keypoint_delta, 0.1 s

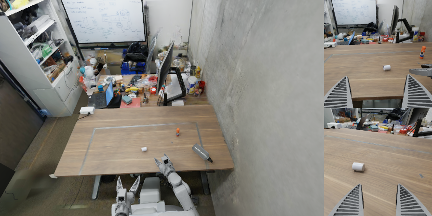R -36 1190 575, -33 54 78, 92 -2 40, 74. L -233 1061 369, -3 37 93, 100 1 3, 118. Camera 1286, -1 73 68, 100 2 0

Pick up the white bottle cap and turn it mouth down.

R471506522490499490495501500
